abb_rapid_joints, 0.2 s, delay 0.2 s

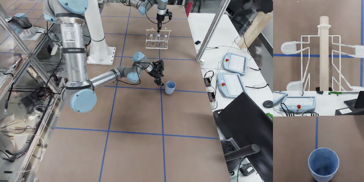R joints 44 -86 103 -51 82 59, 590 -426 153, 67 -2 -74, -2 -100 1, 88. L joints -48 -137 -91 -76 -122 -53, 565 155 214, -1 0 -100, 1 -100 0, 15. Camera 416 -1134 1018, -3 57 -82, 100 6 0
T_ROB_R: MoveAbsJ [43.7,-85.5,103.4,-51.0,81.5,58.9], vmax, fine, tool0;
T_ROB_R: g_MoveTo 87.6;
T_ROB_L: MoveAbsJ [-48.1,-137.5,-91.4,-76.5,-121.8,-52.8], vmax, fine, tool0;
T_ROB_L: g_MoveTo 14.6;

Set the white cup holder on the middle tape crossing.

T_ROB_L: MoveAbsJ [-43.6,-154.7,-72.9,-79.9,-119.1,-57.1], vmax, fine, tool0;
T_ROB_L: g_MoveTo 0.4;
